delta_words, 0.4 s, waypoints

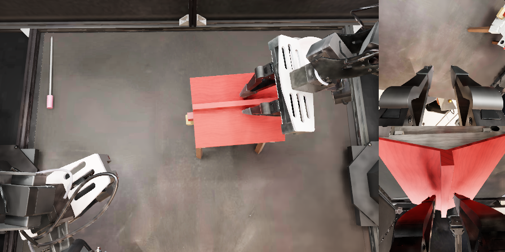R 100 483 144, -50 87 -4, 8 0 -100, 23. L -140 463 -8, 31 95 0, 82 -27 50, 23. Camera 705, -1 98 20, 100 1 0

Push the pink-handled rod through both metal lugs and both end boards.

R right 4 up 31 away 9 tipright 1 open 1 L left 26 down 20 away 33 tipaway 0 open 13
